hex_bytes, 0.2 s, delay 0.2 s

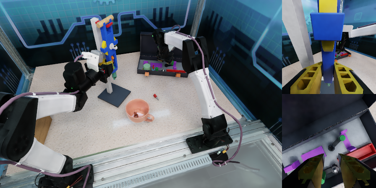R 160 638 846, 23 90 38, 86 0 -52, 35. L -142 435 570, 51 -1 86, 86 0 -51, 22. Camera 694, 0 75 66, 100 0 0

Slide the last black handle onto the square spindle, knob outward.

7FE80484A8008008009DF800800800800800800FFF
